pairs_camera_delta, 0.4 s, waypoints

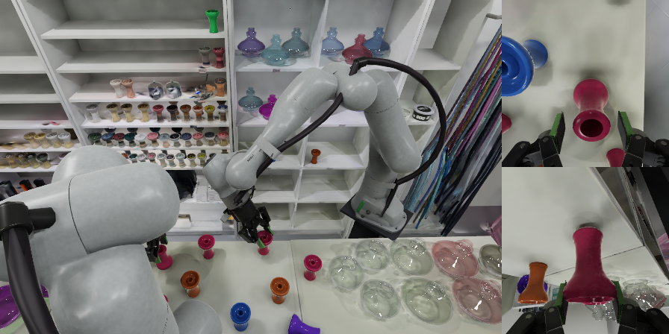R 53 256 993, 54 81 22, 55 -55 63, 55. L -312 292 971, 0 76 65, 10 -64 76, 68. Camera 1136, 0 -76 -65

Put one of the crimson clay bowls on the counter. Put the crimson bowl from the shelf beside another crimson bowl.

R: position x=-5 y=+11 z=+3 rotation rx=-0.4 ry=-1.0 rz=-0.2 grip=-40 | L: position x=+0 y=+0 z=+1 rotation rx=+0.0 ry=-0.2 rz=+0.0 grip=+1
